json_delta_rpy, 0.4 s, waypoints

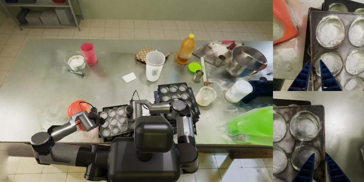R 356 41 91, 23 7 -97, 26 -97 -1, 24. L 290 305 97, 26 -9 -96, 26 -95 16, 19. Camera -96 49 1243, 52 -2 -85, -1 -100 2

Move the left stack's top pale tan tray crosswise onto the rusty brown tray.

{"right": {"position": {"x": 45.8, "y": -19.2, "z": 129.2}, "rotation": {"roll": -0.3, "pitch": -0.6, "yaw": -1.3}, "grip": 0.00}, "left": {"position": {"x": 50.2, "y": -17.3, "z": 127.9}, "rotation": {"roll": 0.1, "pitch": -0.4, "yaw": -1.2}, "grip": 0.00}}
